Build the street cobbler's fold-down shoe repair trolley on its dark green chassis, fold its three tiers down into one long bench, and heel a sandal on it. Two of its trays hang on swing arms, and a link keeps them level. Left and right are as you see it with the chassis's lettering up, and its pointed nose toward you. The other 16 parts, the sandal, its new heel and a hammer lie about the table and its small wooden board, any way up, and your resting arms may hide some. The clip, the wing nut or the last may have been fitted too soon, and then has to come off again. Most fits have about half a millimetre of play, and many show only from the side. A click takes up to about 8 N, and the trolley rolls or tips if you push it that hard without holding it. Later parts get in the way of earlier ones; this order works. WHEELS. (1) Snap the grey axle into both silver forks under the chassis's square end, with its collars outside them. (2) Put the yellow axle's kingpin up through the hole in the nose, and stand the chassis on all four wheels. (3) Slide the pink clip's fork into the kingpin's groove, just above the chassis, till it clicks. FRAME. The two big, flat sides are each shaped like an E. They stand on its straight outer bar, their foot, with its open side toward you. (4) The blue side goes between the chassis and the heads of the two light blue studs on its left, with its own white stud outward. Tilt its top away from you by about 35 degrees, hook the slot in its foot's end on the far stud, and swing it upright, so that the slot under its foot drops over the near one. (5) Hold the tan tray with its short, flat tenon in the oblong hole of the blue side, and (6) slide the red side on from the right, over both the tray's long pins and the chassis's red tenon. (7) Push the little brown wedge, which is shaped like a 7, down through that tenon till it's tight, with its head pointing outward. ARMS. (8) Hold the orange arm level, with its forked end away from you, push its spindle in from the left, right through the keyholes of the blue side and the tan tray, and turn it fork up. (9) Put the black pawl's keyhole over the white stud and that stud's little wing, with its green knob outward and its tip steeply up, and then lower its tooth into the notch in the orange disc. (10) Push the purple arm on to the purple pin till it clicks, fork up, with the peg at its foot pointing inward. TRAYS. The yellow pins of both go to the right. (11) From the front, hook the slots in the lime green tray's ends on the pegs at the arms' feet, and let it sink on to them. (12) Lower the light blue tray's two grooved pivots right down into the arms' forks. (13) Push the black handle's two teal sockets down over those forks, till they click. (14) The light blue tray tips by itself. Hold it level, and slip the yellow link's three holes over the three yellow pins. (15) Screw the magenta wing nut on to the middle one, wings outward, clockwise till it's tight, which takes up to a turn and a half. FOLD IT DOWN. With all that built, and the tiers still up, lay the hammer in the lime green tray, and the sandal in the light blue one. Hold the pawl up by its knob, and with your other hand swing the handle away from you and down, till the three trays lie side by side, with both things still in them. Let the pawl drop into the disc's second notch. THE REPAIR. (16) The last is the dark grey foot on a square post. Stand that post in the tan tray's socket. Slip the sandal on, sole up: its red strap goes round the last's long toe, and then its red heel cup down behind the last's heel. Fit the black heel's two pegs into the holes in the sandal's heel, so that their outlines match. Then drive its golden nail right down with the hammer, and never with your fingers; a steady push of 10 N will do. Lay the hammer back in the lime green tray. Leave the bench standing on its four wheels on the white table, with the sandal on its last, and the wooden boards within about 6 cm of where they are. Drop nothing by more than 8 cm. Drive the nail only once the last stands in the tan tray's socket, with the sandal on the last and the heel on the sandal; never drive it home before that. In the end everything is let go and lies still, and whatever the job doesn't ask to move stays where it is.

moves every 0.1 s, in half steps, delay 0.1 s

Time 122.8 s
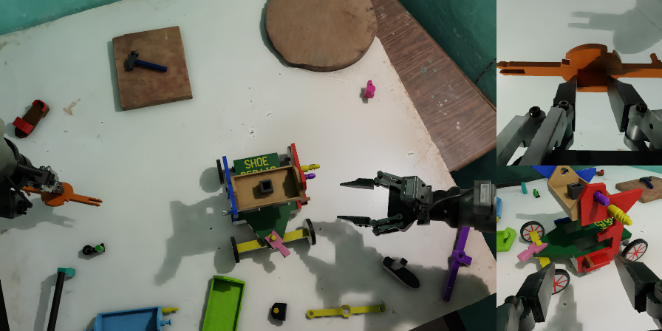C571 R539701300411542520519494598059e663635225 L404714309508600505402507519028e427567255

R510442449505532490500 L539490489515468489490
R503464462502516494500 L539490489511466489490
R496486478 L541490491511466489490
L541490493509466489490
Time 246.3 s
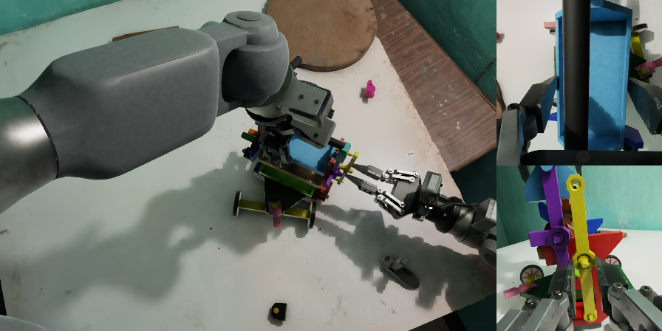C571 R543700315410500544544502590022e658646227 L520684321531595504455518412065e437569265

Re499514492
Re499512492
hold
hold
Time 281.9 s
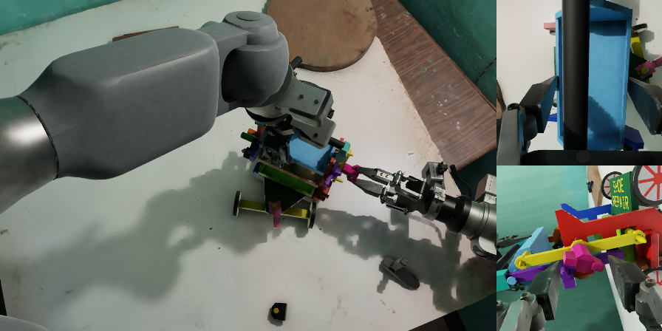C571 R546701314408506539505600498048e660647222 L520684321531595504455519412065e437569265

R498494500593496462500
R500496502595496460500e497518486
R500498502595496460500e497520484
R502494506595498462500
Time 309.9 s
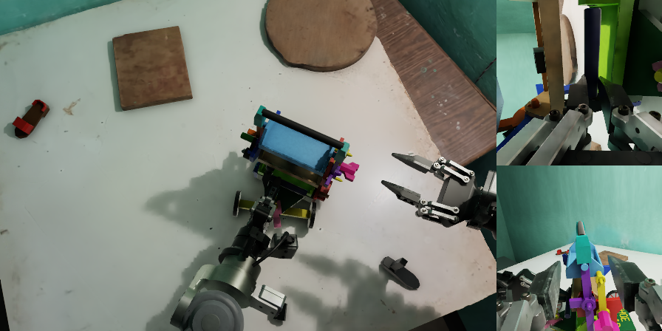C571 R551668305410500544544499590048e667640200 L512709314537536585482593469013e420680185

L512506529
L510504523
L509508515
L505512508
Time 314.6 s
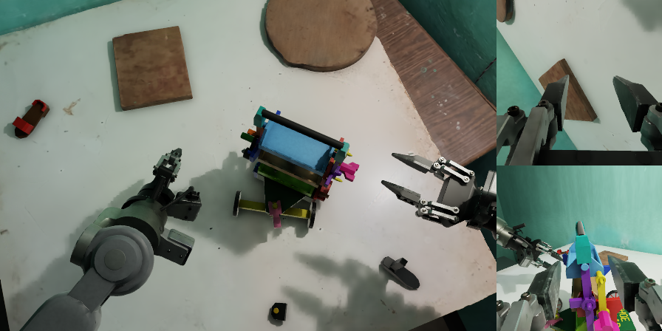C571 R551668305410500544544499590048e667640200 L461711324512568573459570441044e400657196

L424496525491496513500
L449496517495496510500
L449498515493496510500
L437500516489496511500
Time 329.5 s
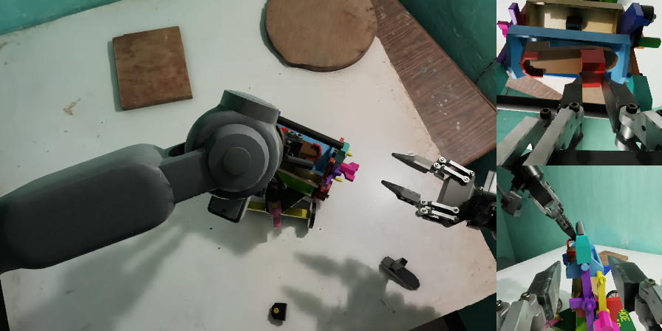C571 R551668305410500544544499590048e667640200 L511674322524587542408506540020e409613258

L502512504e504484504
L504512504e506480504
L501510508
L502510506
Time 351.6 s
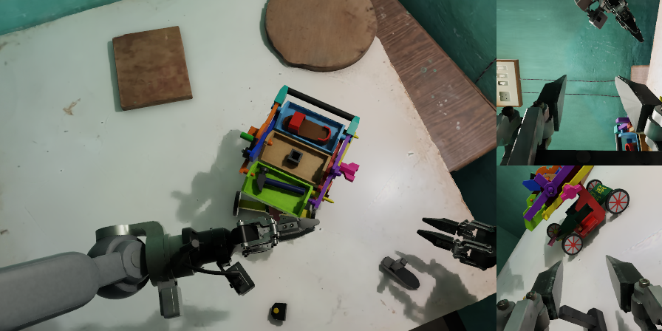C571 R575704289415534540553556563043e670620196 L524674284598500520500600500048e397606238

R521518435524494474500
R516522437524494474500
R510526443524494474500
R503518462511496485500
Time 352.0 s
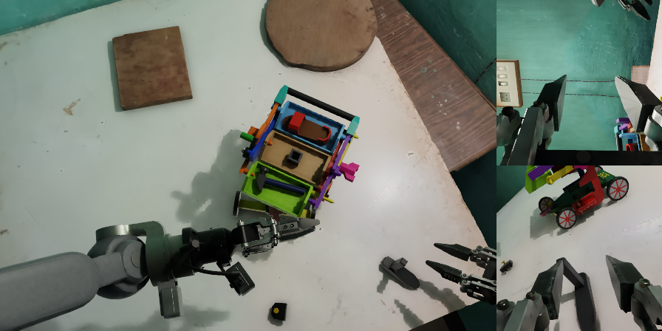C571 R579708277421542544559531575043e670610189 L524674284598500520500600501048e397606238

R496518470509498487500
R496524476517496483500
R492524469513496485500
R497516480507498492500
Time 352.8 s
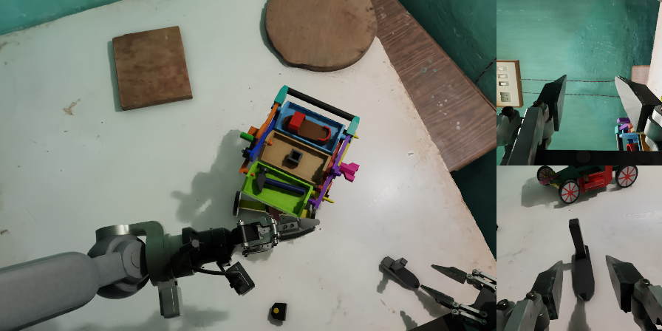C571 R579714269427548549559507580043e670607188 L524674284598500520500600501048e397606238

R495514486505498492500
R493512487506498494500
R497514488506500494500
R497510490
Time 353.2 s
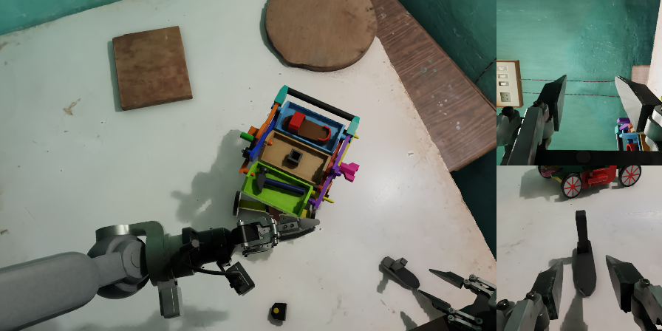C571 R578717267429549551558500581043e670607188 L524674284598500520500600501048e397606238

R496504494
hold
hold
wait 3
R483512517500502500484
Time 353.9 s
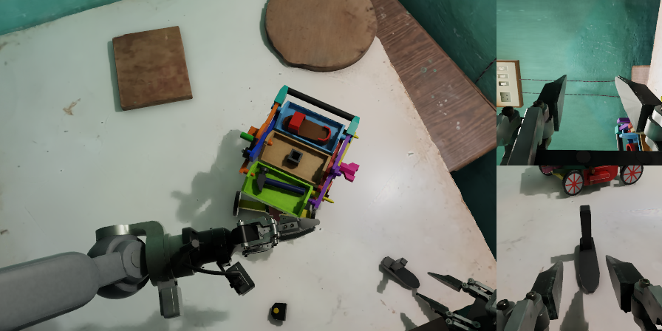C571 R578717266430549551559499581043e670607188 L524674284598500520500600501048e397606238

R470522532500504502484
R468518532502504502488
R478514529
R480512523502502500500
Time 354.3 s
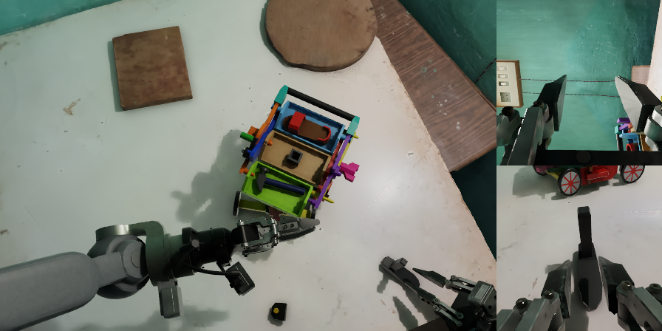C571 R572721270431549553561500580029e670614192 L524674284598500520500600501048e397606238

R482510523
R489508515
R493506514
R495506514
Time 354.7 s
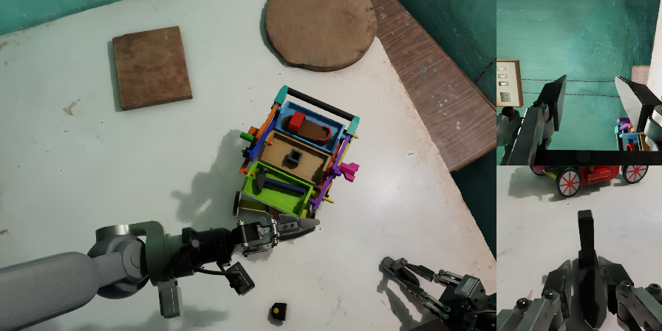C571 R569723273431549553561500579028e670619195 L524674284598500520500600501048e397606238

R493506514
R493506514
R493506514
R493506514
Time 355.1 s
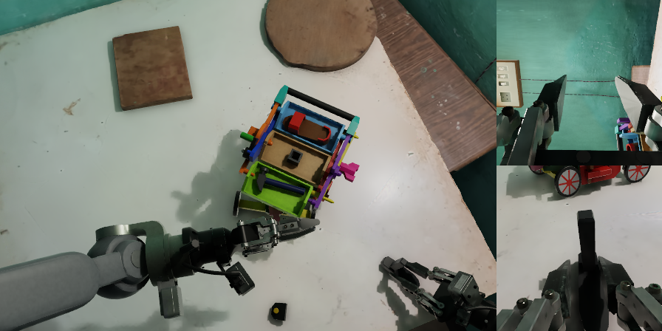C571 R567725274431549553561500579028e670622196 L524674284598500520500600501048e397606238

R497502510
R502500506502502500472
R504500506500502500472
R502500502500500500482
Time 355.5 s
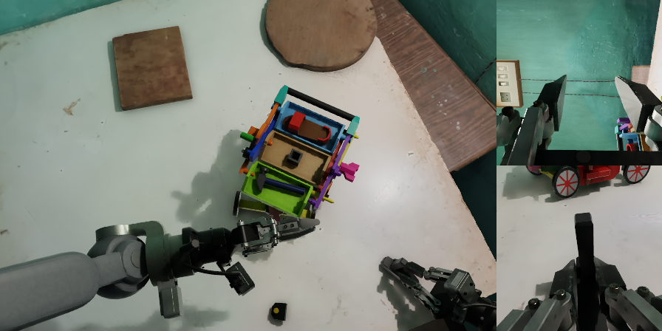C571 R566725276431548554562499579015e670623197 L524674284598500520500600501048e397606238

R502500502500500500490
R502502502500500500489
R502502502500500500489
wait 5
R502490500
R502480500
R494454502496500506490
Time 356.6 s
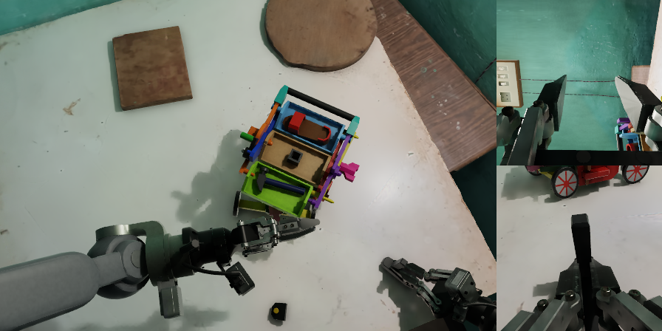C571 R567725276432549554562499579012e670623197 L524674284598500520500600501048e397606238

R482432505491500511490
R473432514485502519490
R467444516478502525490
R467450518476502526490
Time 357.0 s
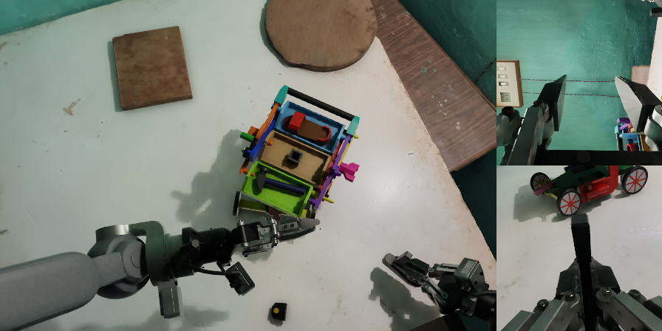C571 R564715277428548550563515577012e670619195 L524674284598500520500600501048e397606238

R467452520476502526490
R467454520476502524490
R467454520476502524490
R467452520476502526490
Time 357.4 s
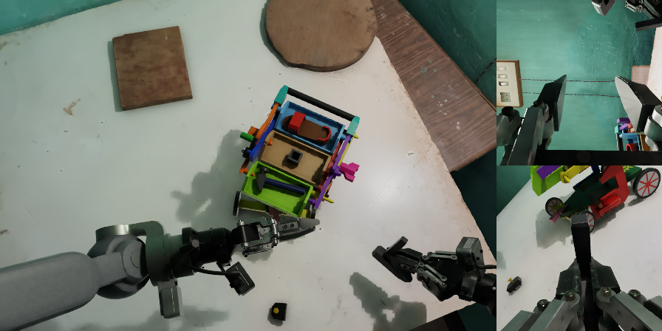C571 R559708279421544544560538570012e670620196 L524674284598500520500600501048e397606238

R469454520478502527490
R469456518478502525490
R469458516476502524490
R467456516476502526490
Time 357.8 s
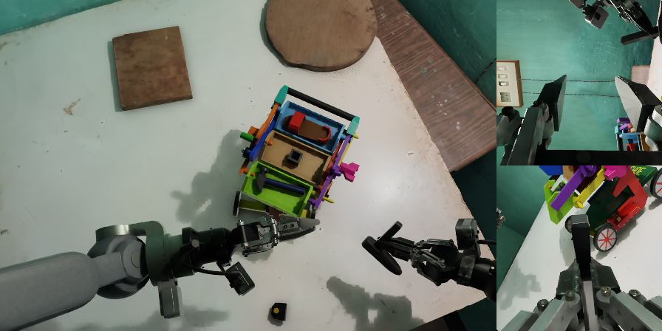C571 R552699283414535537551564557012e670624199 L524674284598500520500600501048e397606238

R469456518476502526490
R469456518474502524490
R469456518476502524490
R467456516476502526490
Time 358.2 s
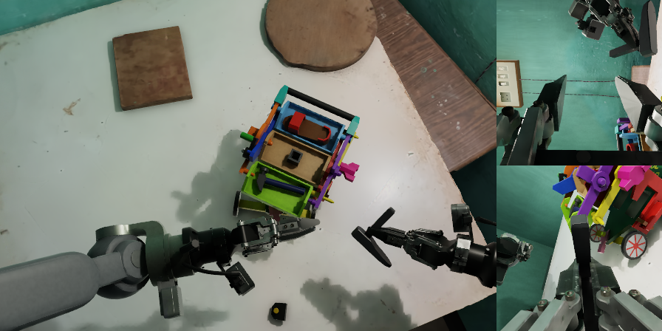C571 R547693286410527534541581543012e669627203 L524674284598500520500600501048e397606238

R469458514474502526490e493532512
R469456514476502524490e493532512
R469458514476502524490
R467460512474502526490
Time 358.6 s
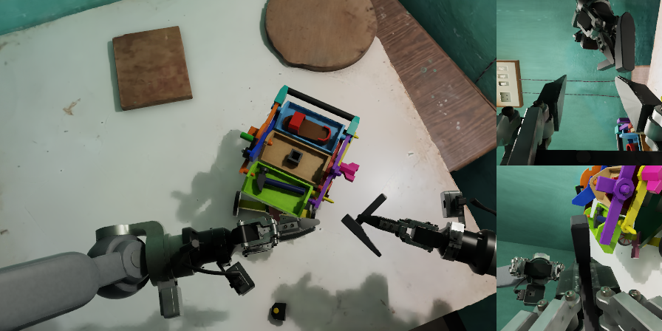C571 R542684290407517532525593526012e668632206 L524674284598500520500600501048e397606238

R469460514474502526490
R469460514474502524490
R469458514474502524490
R479472507487502515490
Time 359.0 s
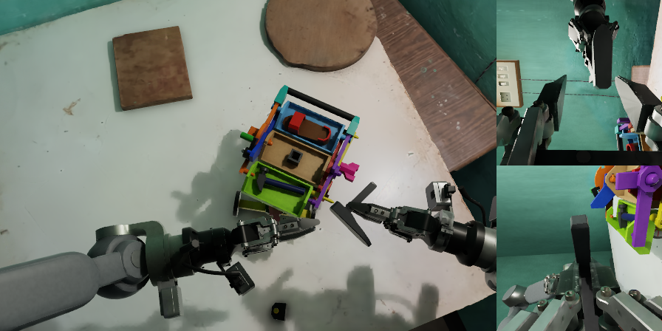C571 R535676293405504532505600503012e666638209 L524674284598500520500600501048e397606238

R490490499
R496496498
R496496496
R496494496
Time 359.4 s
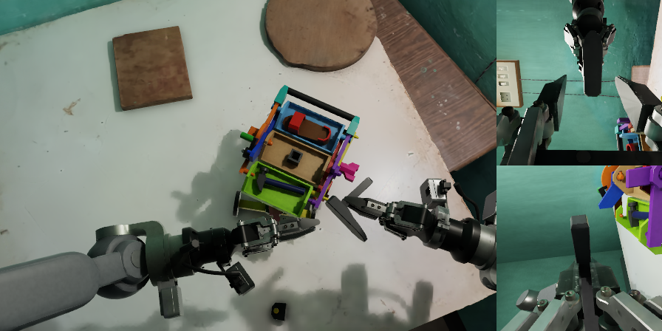C571 R534674294405501532501600499012e666639211 L524674284598500520500600501048e397606238

R496494496
R498496498
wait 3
L520502503498498500492
L536502506496496500492
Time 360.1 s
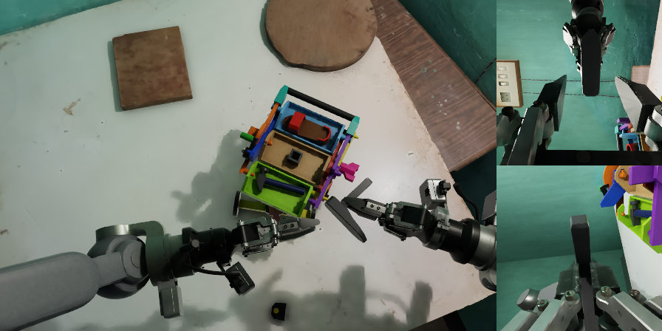C571 R534673294405501532501600500012e666639211 L525674284598500520500600501047e398606239

L540500503496498498494
L528500502
L522502502498498500500
L520500503
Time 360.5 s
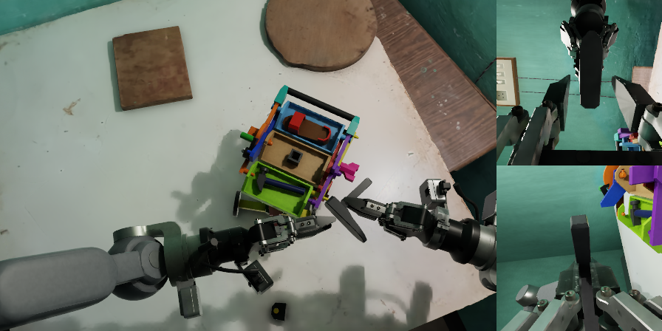C571 R534673294405501532501600500012e666639211 L530674285598500522501600499041e400607244

L520498501
L518498503
L514500503
L514500503e504508506
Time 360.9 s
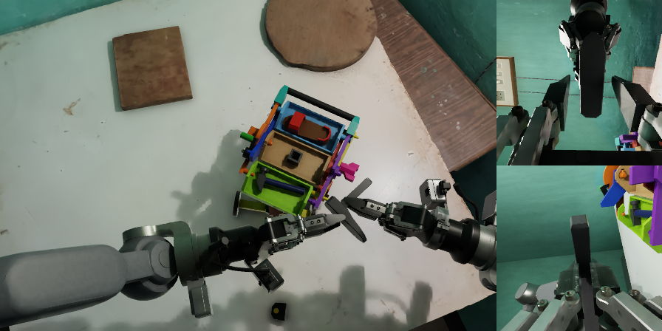C571 R534673294405501532501600500012e666639211 L534674286597500523501600498041e402607248

L514500505e504508506
L510498505
L506500502500500500460
L502502500500500500460
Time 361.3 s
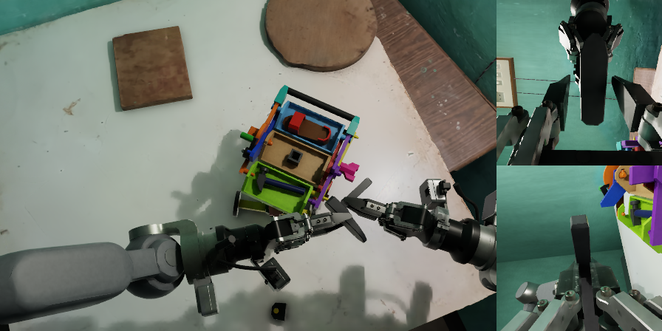C571 R534673294405501532501600500012e666639211 L536674286597500522501600498036e403608249

L500502500500500500470
L500500502500500500477
L500498502500500500477
L500500502500500500477
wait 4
R500502500500500500517
R500502500500500500517
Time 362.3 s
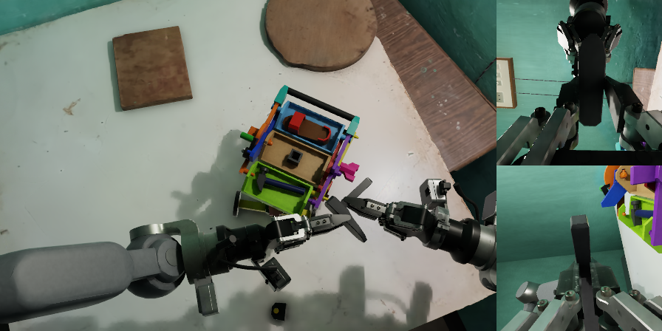C571 R534673294405501532501600500012e666639211 L537674287597500522501600498024e403608249

R500500500500500500515
R500500500500500500505
hold
hold
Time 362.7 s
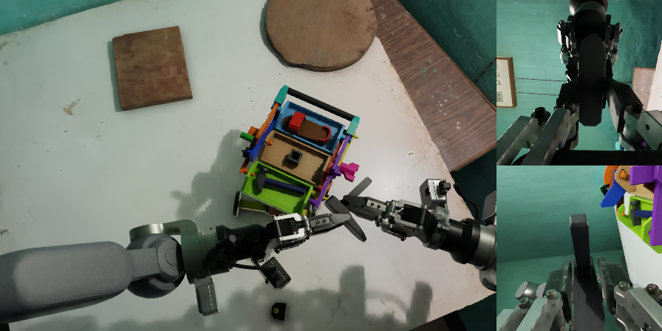C571 R534673294405501532501600500027e666639211 L536674287597500523501600498024e403608249

hold
R512500495
R527500490
R537502489
R535502488
R531504490
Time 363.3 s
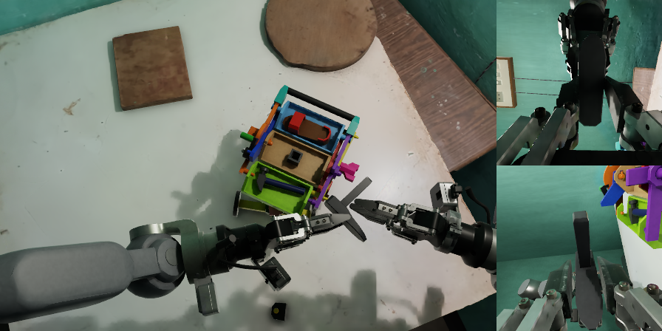C571 R538673292405501532501600500027e667636208 L536674287597500523501600498024e403608249

R525504492
R521502493
R517502493
R517502493
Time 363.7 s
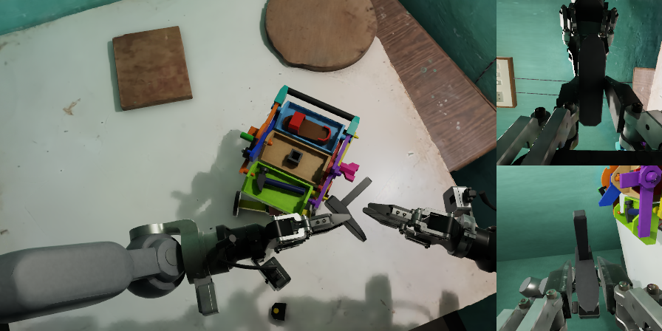C571 R543673291405501532501600500027e668633205 L536674287597500523501600498024e403608249

R516502495
R516502495
R512502495
R506502496
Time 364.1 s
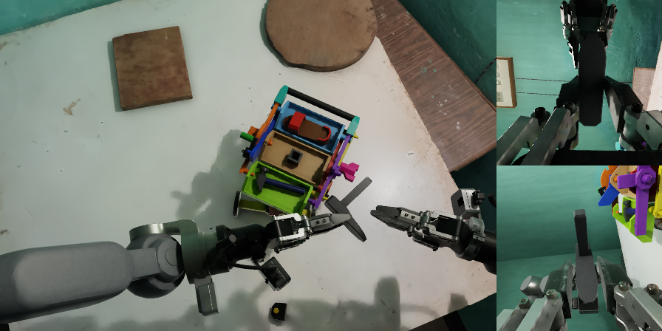C571 R546673290405501532501600500027e669630203 L536674287597500523501600498024e403608249

hold
hold
hold
R500500506505498486533
R497496512512498473533
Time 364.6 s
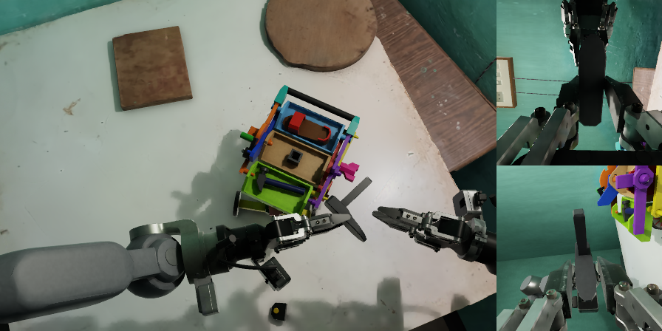C571 R546674290405503532503600500031e669629203 L536674287597500523501600498024e403608249

R497480516518498469524
R495478514518496469508
R495480516518496469500
R495478516518496469500
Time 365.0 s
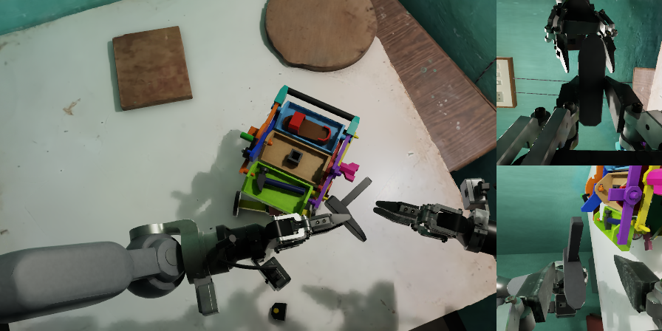C571 R546674292408521531525596509059e669626202 L536674287597500523501600498024e403608249

R493478514518496469500
R493478514520496469500
R493480514518496471500
R493480514518496471500
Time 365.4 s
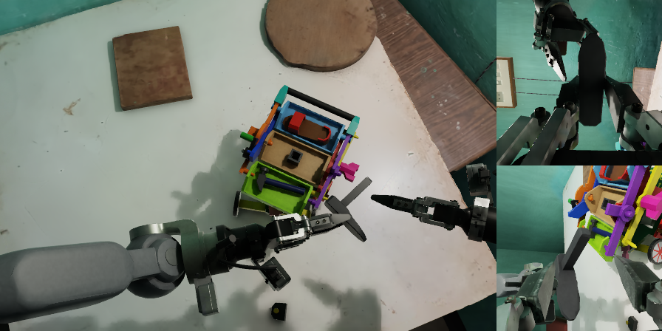C571 R546673295414539533547586520059e670624203 L536674287597500523501600498024e403608249

R491478513518496469500
R489478513518496469500
R487476513518496471500
R489478513518496471500
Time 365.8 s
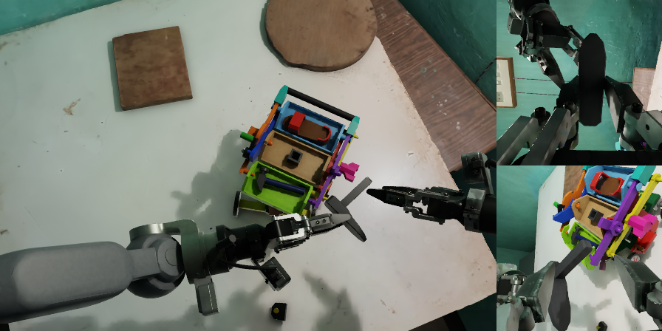C571 R546672298425554537565570530059e669626207 L536674287597500523501600498024e403608248

R489478513518496469500 L495488512487498509490
R489478511518496469500 L492476524475494520490
R488480505511496485500 L492460530472494522490
R488486499504496498500 L492460524473494520490
